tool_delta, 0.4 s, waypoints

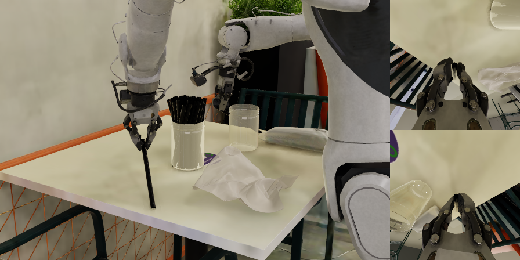R 90 347 1558, -15 99 -3, -27 -1 96, 8. L -128 340 1106, -4 98 17, 97 -1 24, 9. Camera 447, 0 26 96, 100 0 0

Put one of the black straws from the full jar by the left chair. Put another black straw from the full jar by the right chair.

R499497546501499500493 L496498550502496497493
